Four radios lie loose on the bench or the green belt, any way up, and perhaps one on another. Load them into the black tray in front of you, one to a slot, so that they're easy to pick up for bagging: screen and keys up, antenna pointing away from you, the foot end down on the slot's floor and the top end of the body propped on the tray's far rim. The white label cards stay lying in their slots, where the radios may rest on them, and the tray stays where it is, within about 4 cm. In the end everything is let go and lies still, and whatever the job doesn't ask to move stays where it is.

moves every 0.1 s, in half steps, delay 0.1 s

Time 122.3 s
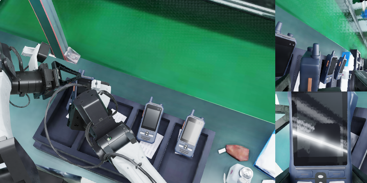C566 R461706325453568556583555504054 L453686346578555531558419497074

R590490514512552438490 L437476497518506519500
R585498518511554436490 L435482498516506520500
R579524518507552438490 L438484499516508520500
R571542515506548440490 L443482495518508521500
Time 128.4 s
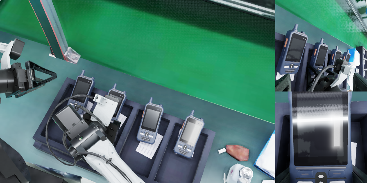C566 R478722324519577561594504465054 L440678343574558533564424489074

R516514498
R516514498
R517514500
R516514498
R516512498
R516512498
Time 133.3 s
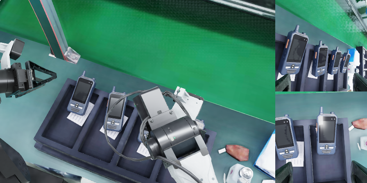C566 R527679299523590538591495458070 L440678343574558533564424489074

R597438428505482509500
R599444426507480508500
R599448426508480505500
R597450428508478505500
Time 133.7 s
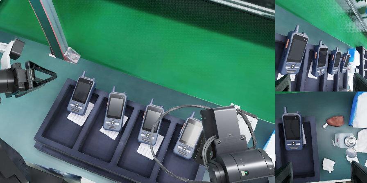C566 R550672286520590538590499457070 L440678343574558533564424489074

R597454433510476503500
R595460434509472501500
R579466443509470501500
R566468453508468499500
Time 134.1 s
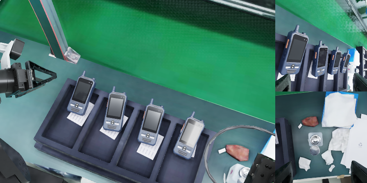C566 R573667272519590539589501454070 L440678343574558533564424489074

R535474474508468499500
R514474493510470498500
R492472507512474498500
R483472512512480498500
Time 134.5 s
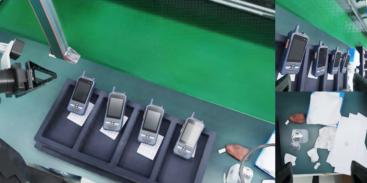C566 R584667265516590540591502459070 L440678343574558533564424489074

R480472516510484498500
R481472513510488498500
R482472515512490498500
R485472516512490498500
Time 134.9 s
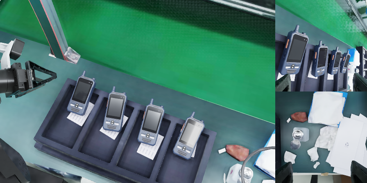C566 R584667265514591540593502463070 L440678343574558533564424489074

R485472516512490498500
R484472514511490496500
R485472516511492496500
R485472516511492496500
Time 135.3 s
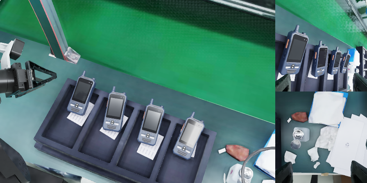C566 R584667265513590540593503463070 L440678343574558533564424489074

R486472514511492496500
R486472514511492496500
R486472514511492496500
R484472514511492496500
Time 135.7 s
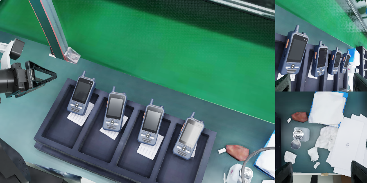C566 R584667265513590540593503463070 L440678343574558533564424489074

R484472514511492496500
R486472514511492496500
R486472514511492496500
R484472514511492496500
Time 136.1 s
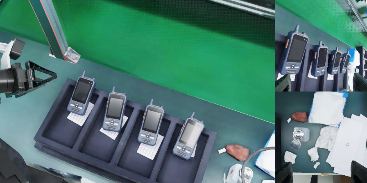C566 R584667265513590540593503463070 L440678343574558533564424489074

R484472514511492496500
R486472514511492496500
R486472514511492496500
R484472514511492496500
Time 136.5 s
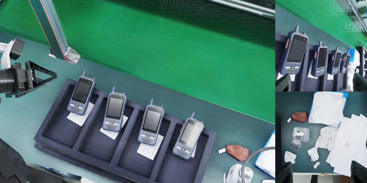C566 R584667265513590540593503463070 L440678343574558533564424489074

R484472514511492496500
R486472514511492496500
R486472514511492496500
done
